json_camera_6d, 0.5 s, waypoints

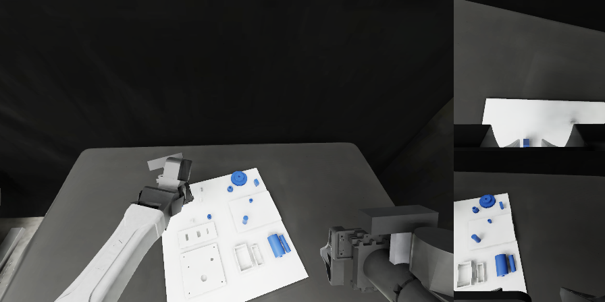R 235 208 386, -5 -13 99, 100 -6 4, 74. L -152 152 629, -20 0 98, 95 -26 19, 27. Camera 642, 1 -63 -77
{"right": {"position": [0.235, 0.208, 0.386], "rotation": [-0.054, -0.990, -0.131, 0.998, -0.059, 0.038], "gripper": 0.074}, "left": {"position": [-0.152, 0.152, 0.629], "rotation": [-0.252, -0.966, -0.056, 0.947, -0.258, 0.191], "gripper": 0.027}}

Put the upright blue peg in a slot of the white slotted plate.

{"right": {"position": [0.235, 0.208, 0.386], "rotation": [-0.054, -0.990, -0.130, 0.998, -0.059, 0.038], "gripper": 0.074}, "left": {"position": [-0.157, 0.174, 0.642], "rotation": [-0.244, -0.970, -0.010, 0.947, -0.241, 0.212], "gripper": 0.029}}
